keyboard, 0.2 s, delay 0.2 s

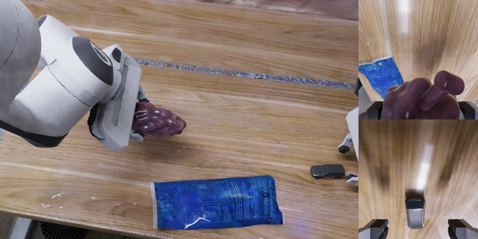R 363 831 470, -49 87 -2, 0 -2 -100, 63. L -78 737 521, 57 82 -5, 10 -1 100, 71. Camera 884, 0 82 58, 100 0 0

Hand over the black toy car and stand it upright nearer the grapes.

R> a4 f7 z2 L> a50 f11 w13 x41
